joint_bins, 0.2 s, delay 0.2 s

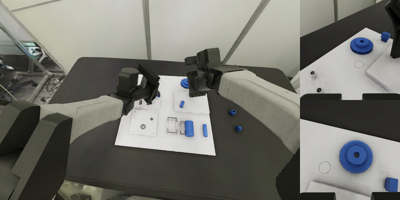R joints 13 133 106 -29 0 0, 534 -129 34, 56 13 -82, 22 -97 0, 9. L joints -16 130 81 20 30 15, 535 25 32, 60 -68 -42, -75 -66 -1, 1. Camera 191 13 515, 54 8 -84, 8 -100 -4

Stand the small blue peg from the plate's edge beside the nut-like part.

128 123 128 128 129 128 6 128 128 128 128 128 128 0
